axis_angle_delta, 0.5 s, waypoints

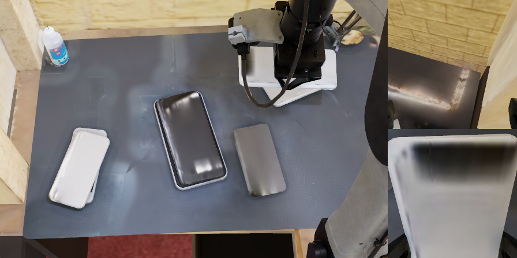R 314 -300 77, 0 1 -100, 93 -37 0, 73. L 271 274 313, 83 -1 -56, 0 -100 2, 98. Camera -5 4 721, 37 -18 -91, -36 -93 4

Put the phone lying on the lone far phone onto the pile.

right position: -1.1 12.2 1.8; rotation: 0.06 -0.05 -1.00 39.2; gripper: 6.7
left rotation: 0.19 -0.93 -0.33 0.1
